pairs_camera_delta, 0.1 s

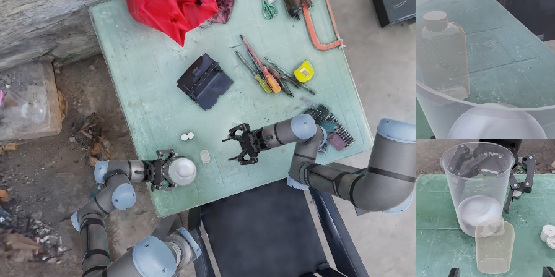R 68 39 1572, -76 25 60, -32 -95 0, 64. L -91 115 1665, 86 1 51, -2 100 1, 88. Camera 1694, -2 1 -100

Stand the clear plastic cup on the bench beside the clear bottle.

R: position x=+0 y=+0 z=+0 rotation rx=+0.0 ry=-0.1 rz=+0.0 grip=-1 | L: position x=-20 y=-1 z=-5 grip=-1
